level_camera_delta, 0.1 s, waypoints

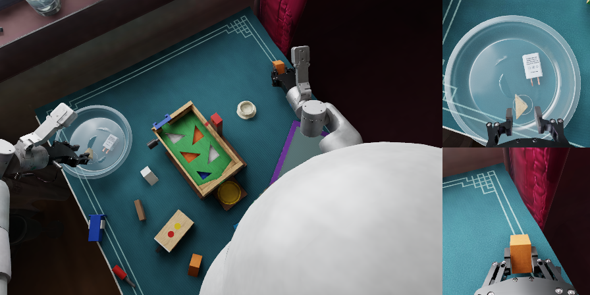R 190 877 493, -19 50 84, 98 1 22, 27. L -402 837 213, 25 91 32, 80 -1 -60, 32. Camera 916, 0 97 26, 100 0 0

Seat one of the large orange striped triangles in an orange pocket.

R501492498500500500490 L500498502501500500501
